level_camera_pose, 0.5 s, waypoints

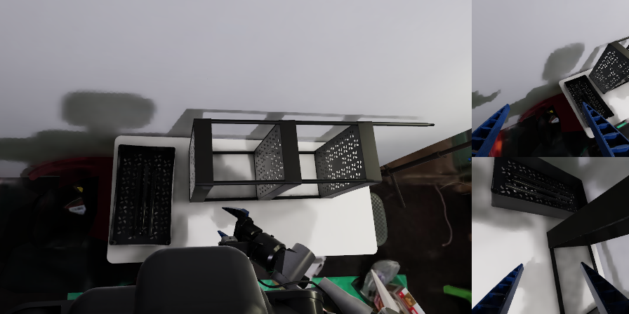R 151 1069 86, -59 65 48, 9 -53 84, 80. L -422 651 84, 28 56 78, 94 2 -35, 101. Camera 1196, 17 95 27, 98 -18 0
R538767272441565548509447584080 L395663271528556578594502465101

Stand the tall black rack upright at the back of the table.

R560763275453539579570461560080
